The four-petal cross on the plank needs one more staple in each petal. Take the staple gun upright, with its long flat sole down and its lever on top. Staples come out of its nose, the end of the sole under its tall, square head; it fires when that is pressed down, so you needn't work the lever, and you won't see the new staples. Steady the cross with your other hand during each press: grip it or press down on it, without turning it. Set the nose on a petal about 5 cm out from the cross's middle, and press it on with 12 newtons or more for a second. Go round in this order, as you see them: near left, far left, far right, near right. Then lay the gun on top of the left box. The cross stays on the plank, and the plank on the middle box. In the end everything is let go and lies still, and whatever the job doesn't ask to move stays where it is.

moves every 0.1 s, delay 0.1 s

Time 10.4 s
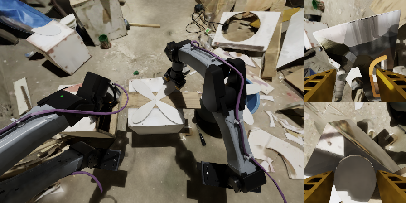C566 R522649339498600496568498427063 L436616303467578554544563435060

L561458516539522524490
L562463514537522523490
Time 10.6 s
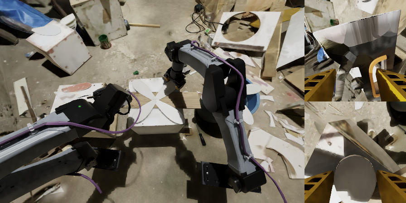C566 R522649339498600496568498427063 L447614303469565569521576438060

L558468510534520521490
L554470507532519518490
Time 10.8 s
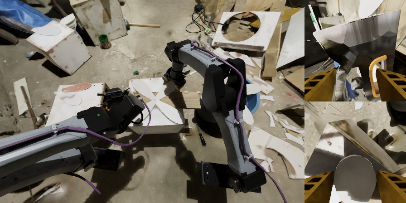C566 R522649339498600496568498427063 L457614303474553581499584445060

L542474506527514513490
L533476505523511509490
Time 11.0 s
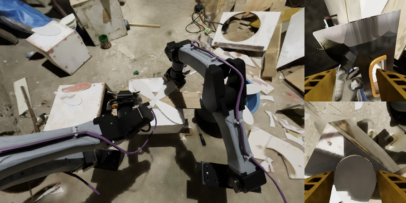C566 R522649339498600496568498427063 L465616303481543588481587454060

L520477504517505504490
L512479502513502500490
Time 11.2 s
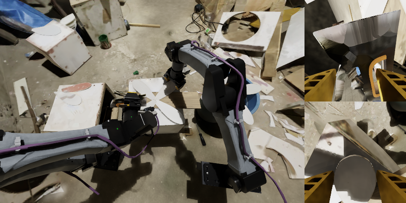C566 R522649339498600496568498427063 L469618303485537592470587461060

L506476502512498497490
L504477502511497495490
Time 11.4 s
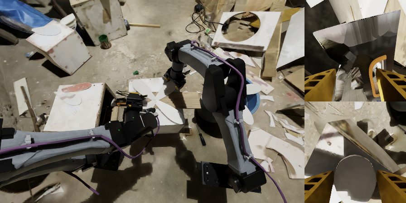C566 R522649339498600496568498427063 L470618303487534593466587463060

L502477502510497495490
L502477502510497494490
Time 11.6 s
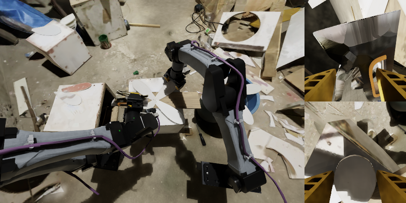C566 R522649338498600496568498427063 L471618303487533593465587464060

L502477502509497494490
L502477502509496494490
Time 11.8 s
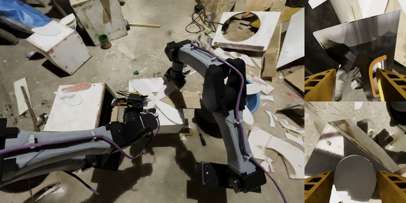C566 R522649339498600496568498427063 L471618303487533594465587465060

L502478502508496494490
L502481502507497494490
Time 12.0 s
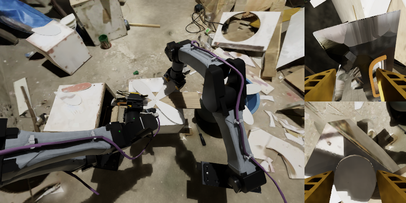C566 R522649338498600496568498427063 L471617303486531594465588466060

L502484503505498494490
L503488503503499495490
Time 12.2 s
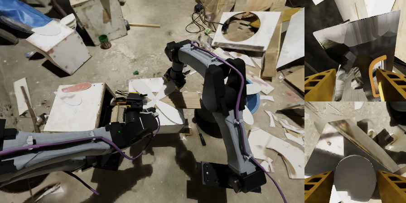C566 R522649338498600496568498427063 L470615303485528595467589469060

L503493502
L503497501
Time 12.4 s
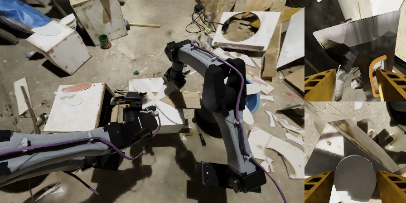C566 R522649338498600496568498427063 L471613303485526595470591470060

L503499501
hold
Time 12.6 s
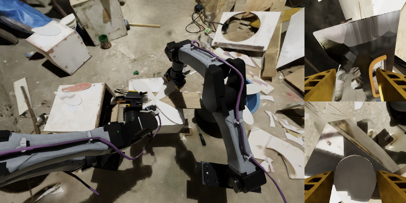C566 R522649338498600496568498427063 L471612304485526595471591471060

hold
L500502500
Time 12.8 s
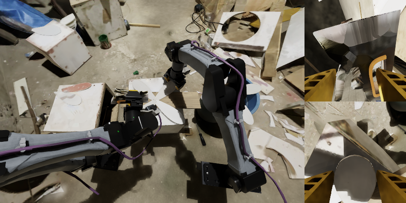C566 R522649338498600496568498427063 L471612304485526596471591471060

L500502499
L500511500
L500519500
L500534501
L499548501
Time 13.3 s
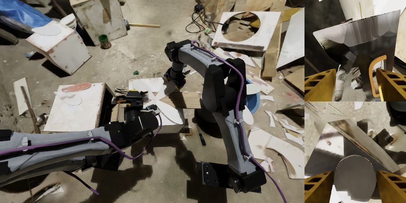C566 R522649338498600496568498427063 L472613304486525596472592471060

L496550500
L495543500
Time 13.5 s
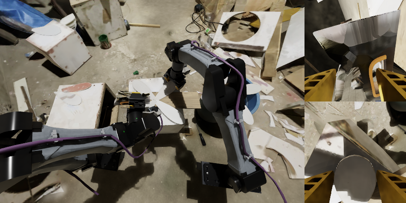C566 R522649338498600496568498427063 L473620304485526595469590470060

L497528500501501496490
L497520501501500495490
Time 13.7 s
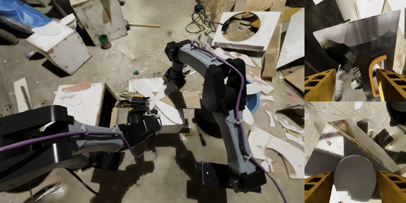C566 R522649338498600496568498427063 L473626304485527595467590470060

L494514499500500497490
L492511499
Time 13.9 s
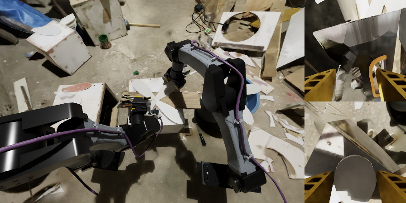C566 R522649338498600496568498427063 L474628305486526596470591471060

L491511498
L490512497
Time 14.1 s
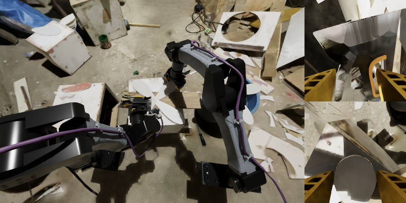C566 R522649338498600496568498427063 L474628305487525596472592472060

L489512497
L489513497
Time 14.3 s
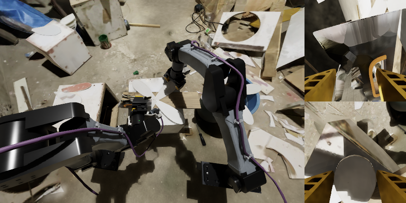C566 R522649338498600496568498427063 L474628305487525596472592472060

L490516498
L494518498
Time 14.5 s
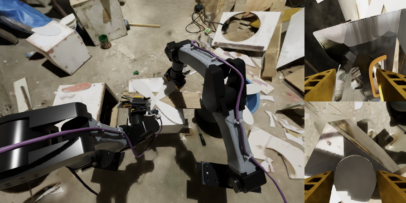C566 R522649338498600496568498427063 L473629304486526596471591471060

L499516499
L501514500
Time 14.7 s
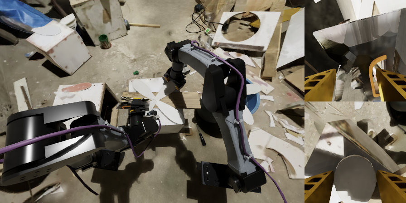C566 R522649338498600496568498427063 L471632304485526595470591471060

L497519496494504506490
L494525492488507514490
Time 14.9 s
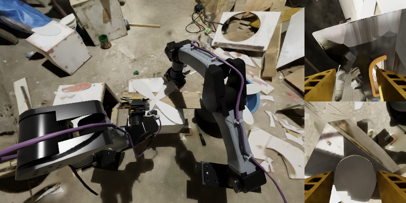C566 R522649338498600496568498427063 L471632305484523596474593473060

L485541484478512527490
L475558476469516539490
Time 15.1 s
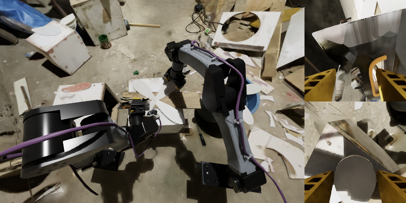C566 R522649339498600496568498427063 L471633305484524596474593473060

L462572466460519550490
L449585456452522561490
L450584457452522560490
L450583457453521560490
L451581457453521559490
L451581457453521559490
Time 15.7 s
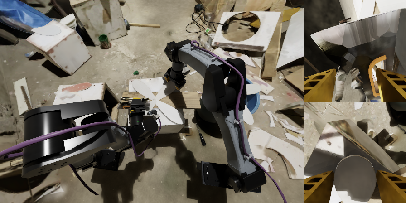C566 R522649339498600496568498427063 L471633305484524596473592472060

L451581457453521559490
L451580457453521558490
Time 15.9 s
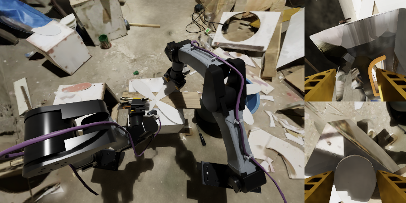C566 R522649339498600496568498427063 L471633305484524596473592472060

L451580457454521558490
L451579457454521558490
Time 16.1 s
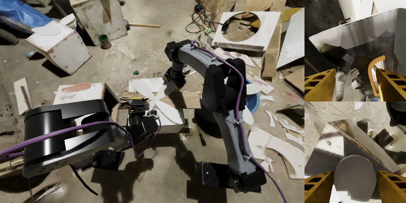C566 R522649339498600496568498427063 L471633305484525596472592472060

L451579457454521558490
L452579457454521558490
L451579457454521558490
L451579457454521558490
L452579457454521557490
L452579456454521557490
L452579456454521557490
L451578456454521557490
L468552470469514538490
L485526484484508519490
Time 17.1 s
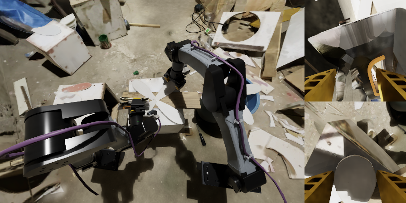C566 R522649339498600496568498427063 L471634305484525595472592471060

L494500491492505509490
L503476499501501499490
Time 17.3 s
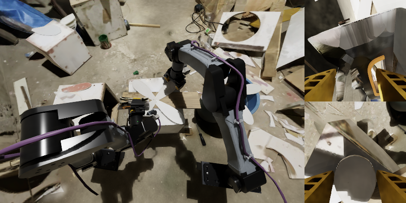C566 R522649339498600496568498427063 L471633305485526595472591470060

L503479508501501501490
L503485517502499502490
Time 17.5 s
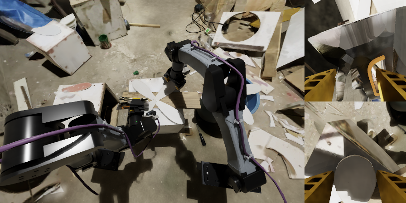C566 R522649338498600496568498427063 L471631304486527595471591470060

L502494530500499505490
L504497541500499506490
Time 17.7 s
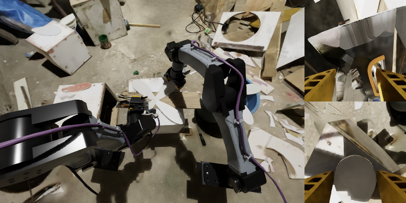C566 R522649338498600496568498427063 L469630307484527595470590470060

L509499544500501505490
L514498542501503503490
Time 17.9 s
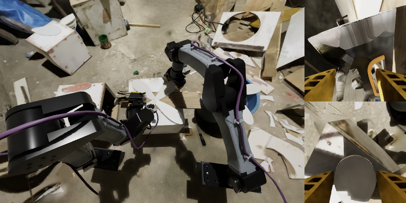C566 R522649338498600496568498427063 L467631313478527594466588467060

L517498529502505500490
L517499518502506499490
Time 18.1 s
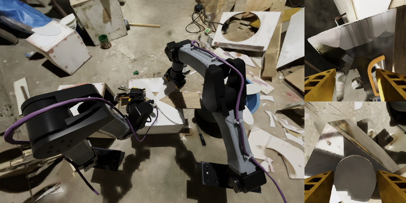C566 R522649338498600496568498427063 L467632320476526593464587466060

L516499509501506498490
L515499506501506498490
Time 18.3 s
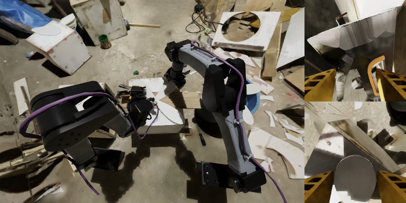C566 R522649338498600496568498427063 L467632321476525594464587467060

L514499505500506498490
L514500505500506497490
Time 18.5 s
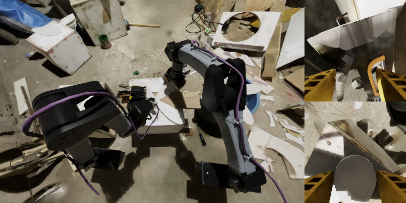C566 R522649338498600496568498427063 L468632321476525594463587468060

L513500505500505497490
L513500504500505497490
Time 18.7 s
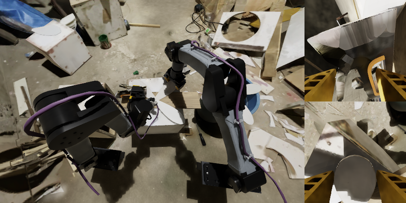C566 R522649338498600496568498427063 L468632321477525594463587468060

L512504504500505498490
L509508503499504498490
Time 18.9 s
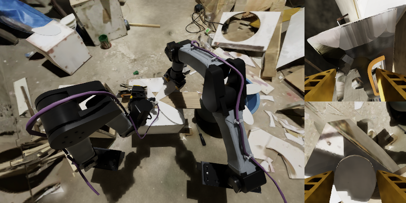C566 R522649338498600495568498427063 L469632322479525595463588469060

L506511501499503499490
L504514500
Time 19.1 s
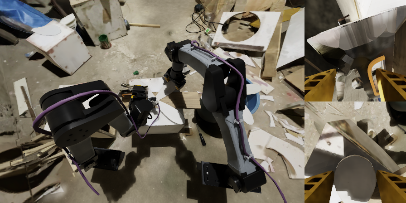C566 R522649338498600495568498427063 L470632322479524595465589470060

L500523495492504508490
L495532490485506516490
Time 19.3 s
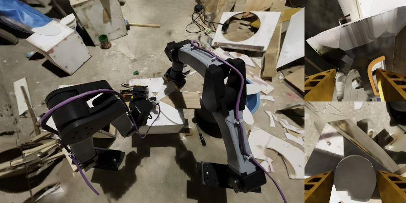C566 R522649338498600495568498427063 L470633323479523595467590471060

L488548481477509526490
L480563473469511536490
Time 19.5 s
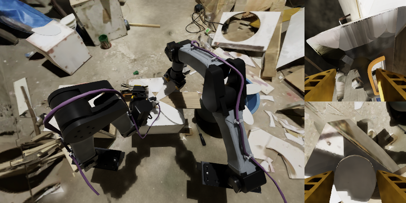C566 R522649338498600495568498427063 L470633323479523595466590471060

L468578462460513546490
L457593451451516556490
L458593451452515555490
L458591452452515554490
L459590452452515554490
L459590452452515554490
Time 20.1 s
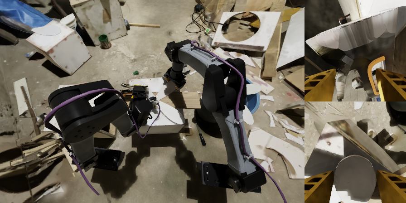C566 R522649338498600495568498427063 L470633323479523595466590471060

L459590452452515554490
L459590452453515553490
L459590452453515553490
L459590452453515553490
L459590452453515553490
L459590452453515553490
L459590452453515553490
L459590452453515553490
L459590452453515553490
L459590452453515553490
L459590452453515553490
L459590452453515553490
L474561467468511536490
L489531483483507518490
L497506491491505509490
L504481499498503500490
L511485497497502502490
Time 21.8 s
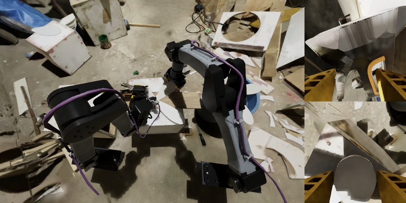C566 R522649338498600495568498427063 L470633323479524595465589470060

L519488497
L529493498
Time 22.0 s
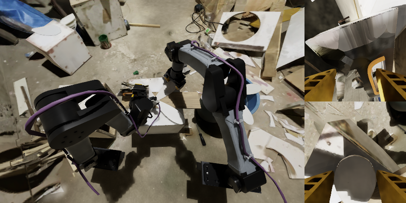C566 R522649338498600495568498427063 L471631323481526595463588469060

L538495496501497499490
L536496496501495499490
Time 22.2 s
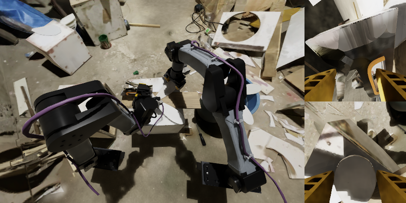C566 R522649338498600495568498427063 L480630323484526595463588470060

L530502495501493501490
L512509494500493503490
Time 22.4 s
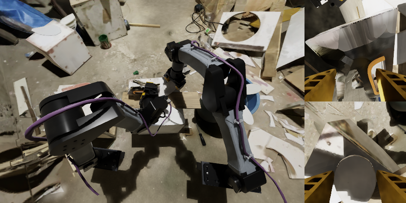C566 R522649338498600495568498427063 L487629324486526596466589471060

L497512494500492505490
L488508494500493505490
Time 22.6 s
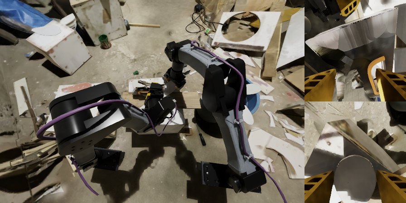C566 R522649338498600495568498427063 L492632323486527595465589470060

L488502496501493504490
L490498497502494504490
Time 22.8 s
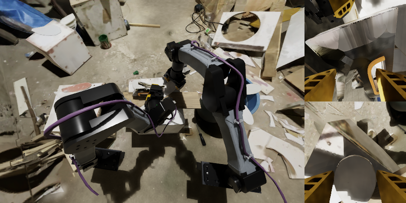C566 R522649338498600496568498427063 L491633323485527595465589469060

L490498497502494504490
L490498497502494504490
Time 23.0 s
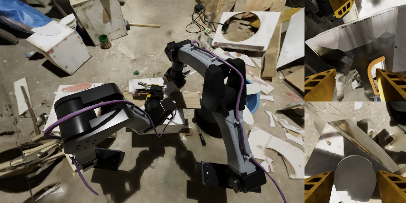C566 R522649338498600496568498427062 L491633323485527595466589469060

L490498497502494504490
L492502498501495504490
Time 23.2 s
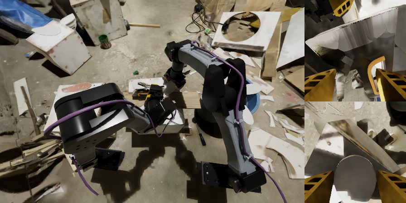C566 R522649338498600496568498427062 L490633323484527595465589469060

L494506498501496503490
L496511499500498502490
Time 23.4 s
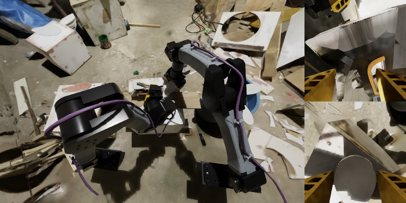C566 R522649338498600496568498427062 L489633323481526595465589469060

L497514498
L494524494494502509490
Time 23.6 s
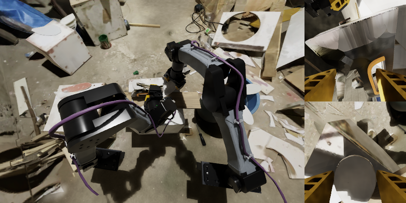C566 R522649339498600496568498427062 L489633322479524595467589470059

L490533491487505517490
L485543487481508524490
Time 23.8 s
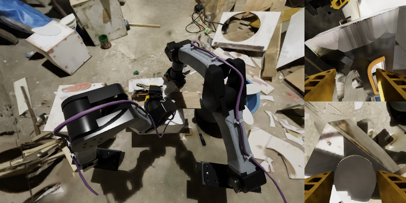C566 R522649339498600496568498427062 L489633322478523595468590471059

L480555482476510531490
L472568475469513539490
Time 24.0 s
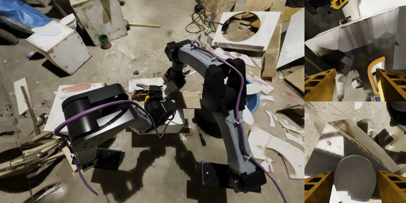C566 R522649339498600496568498427062 L489633322478523595468590471059

L463583468462515547490
L463582468462515547490
L463580468463515547490
L463580468463515546490
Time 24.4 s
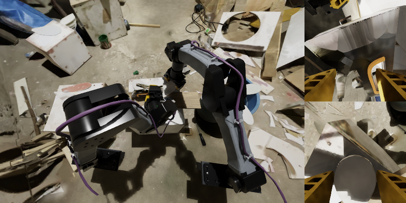C566 R522649339498600496568498427062 L489633322478522595468590471059

L463580468463515546490
L463580468463515546490
L463580468462515546490
L463580468462515546490
L463580468462515546490
L463580468462515546490
L463580468462515546490
L463580468462515546490
L463580468462515546490
L463580468462515546490
L463580468462515546490
L463580468462515546490
L463580468462515546490
L475554478474511531490
L487529488486506517490
L493505494492504509490
L500482499497503502490
L500484491497503503490
